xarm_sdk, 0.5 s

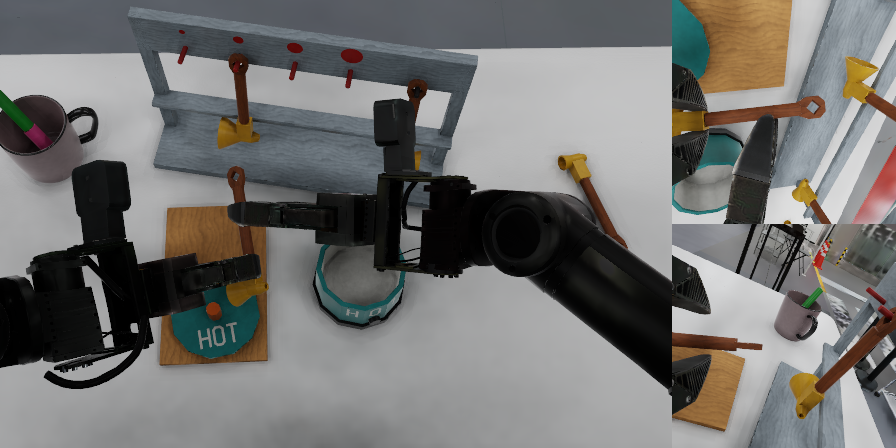R 502 79 108, 27 85 -44, 37 -52 -77, 40. L 440 76 90, 43 -54 -73, -6 -82 57, 18. Camera 147 2 865, 41 -4 -91, -2 -100 3
right.set_servo_cartesian([502.2, 78.7, 108.4, -120.0, -27.4, -2.9])
right.set_gripper_position(355)
left.set_servo_cartesian([440.2, 75.7, 89.8, 142.0, -22.6, 12.3])
left.set_gripper_position(158)

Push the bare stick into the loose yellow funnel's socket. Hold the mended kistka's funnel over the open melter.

right.set_servo_cartesian([490.5, 41.9, 125.8, -120.1, -27.4, -2.9])
right.set_gripper_position(358)
left.set_servo_cartesian([440.2, 75.7, 89.8, 142.0, -22.7, 12.3])
left.set_gripper_position(0)
